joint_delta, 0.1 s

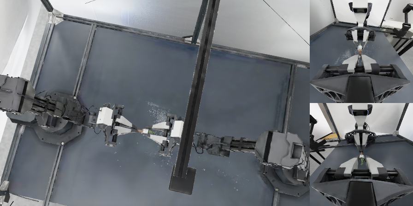R joints -4 26 26 -4 -45 7, 12 100 122, -2 99 -14, 100 1 -9, 20. L joints 3 -14 77 4 -47 -8, 8 154 122, 1 -96 -28, -99 -5 11, 4. Camera -135 39 1444, 19 4 -98, 21 -98 0

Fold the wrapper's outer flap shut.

R494502500489497804493 L503499496504504496496
